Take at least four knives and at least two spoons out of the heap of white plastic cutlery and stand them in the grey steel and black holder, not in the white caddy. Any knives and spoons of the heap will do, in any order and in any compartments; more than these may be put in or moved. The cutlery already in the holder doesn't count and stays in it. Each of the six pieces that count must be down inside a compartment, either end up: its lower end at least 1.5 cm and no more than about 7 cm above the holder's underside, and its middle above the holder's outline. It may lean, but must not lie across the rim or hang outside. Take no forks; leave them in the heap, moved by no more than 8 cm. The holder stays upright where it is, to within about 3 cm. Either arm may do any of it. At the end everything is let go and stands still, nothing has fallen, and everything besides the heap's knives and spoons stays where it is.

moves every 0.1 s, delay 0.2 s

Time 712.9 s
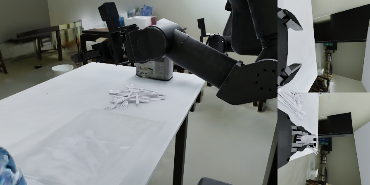C522 R538563546404512525525503597036e631501569 L458550454422530555558499582107e574544382

hold
hold
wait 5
R507490495498500494500
R515481489496501488500
R506482482494502485500
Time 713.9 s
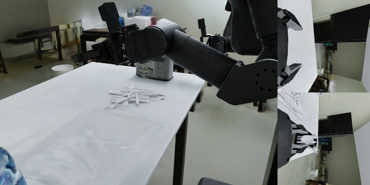C522 R539563545404514525525503597041e631500569 L458550454422530555558499582107e574544382

R493491475493502484500
R484494470493501484500
R481496470494501484500
R478495470494501484500
R477495469493501484500
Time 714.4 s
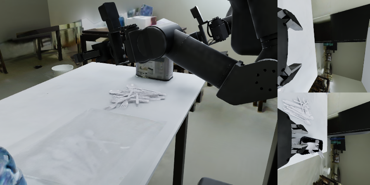C522 R539561534414545525530504595041e634491571 L458550454422530555558499582107e574544382

R477496470494501485500
R477498471494501485500
R479503474494501485500
R479506476494501485500e463525492
R481513480494501484500e464524489
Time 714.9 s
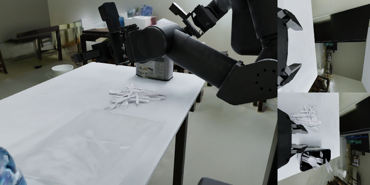C522 R531564519436574521535505593041e619499572 L458550454422530555558499582107e574544382

R483516481494502484500
R484519484495503484500
R484520483494502484500
R489511492497501491500
R490510494498502492500
